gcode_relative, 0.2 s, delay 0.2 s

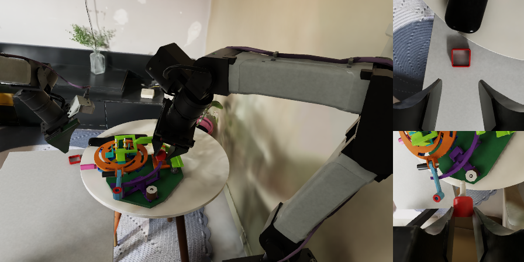R 217 -91 175, 48 19 -85, -20 -93 -32, 24. L 472 171 25, 13 -47 -87, -97 -24 -1, 51. Camera -269 -20 560, 80 -24 -55, -21 -97 11

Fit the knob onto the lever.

T1 G91 G1 X0.6 Y8.6 Z0.5 A2.7 B6.1 C-4.4 S0.0
T2 G91 G1 X0.0 Y0.0 Z0.0 A0.0 B0.0 C0.0 S51.9
